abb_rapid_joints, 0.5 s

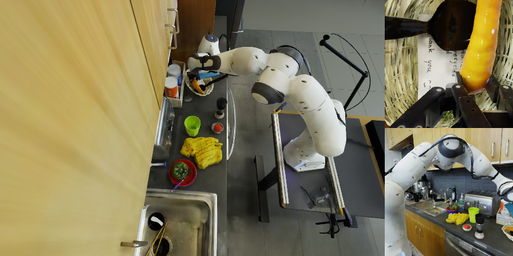R joints -14 46 -30 -93 47 140 -9, 581 -449 175, 25 -1 -97, 84 50 21, 33. Camera 532 422 1226, 3 -45 -89, -100 -6 -1
MoveAbsJ [-13.8,45.5,-30.4,-92.7,46.7,139.6,-9.3], vmax, fine, tool0;
g_MoveTo 33.2;

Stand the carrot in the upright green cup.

MoveAbsJ [-10.4,36.1,-35.3,-95.7,40.0,133.4,-5.2], vmax, fine, tool0;
g_MoveTo 0.0;
